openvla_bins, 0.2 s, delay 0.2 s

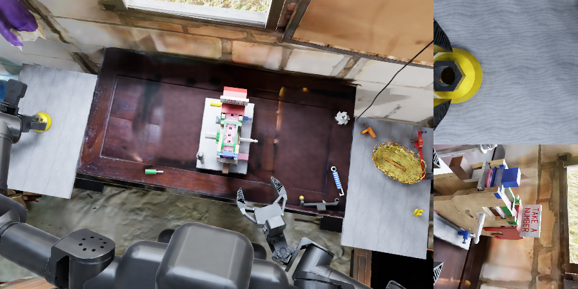R 113 107 1215, -31 -86 40, 95 -31 7, 94. L -621 -74 1373, 6 0 100, 96 29 -6, 53. Camera 1376, 0 -19 -98

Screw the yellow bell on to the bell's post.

128 128 128 128 128 128 254 128 128 128 116 124 129 143
